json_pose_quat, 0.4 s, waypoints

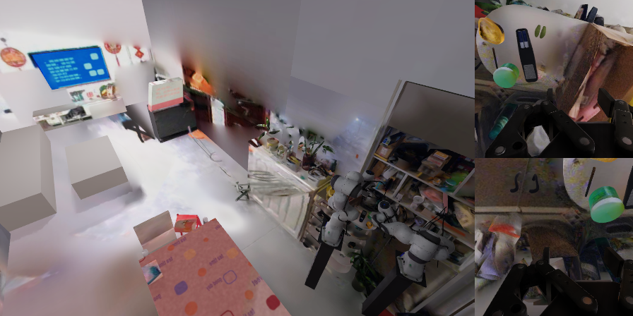R 295 -57 155, 54 -26 -80, 42 91 -1, 75. L 345 177 219, 13 -4 -99, 27 96 0, 64. Camera -1488 495 1805, 70 38 -61, 48 -88 0
{"right": {"position": [0.295, -0.057, 0.155], "rotation": [0.309, 0.203, 0.926, -0.071], "gripper": 0.075}, "left": {"position": [0.345, 0.177, 0.219], "rotation": [0.067, 0.137, 0.988, -0.010], "gripper": 0.064}}

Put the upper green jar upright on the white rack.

{"right": {"position": [0.290, -0.054, 0.153], "rotation": [0.302, 0.200, 0.930, -0.066]}}
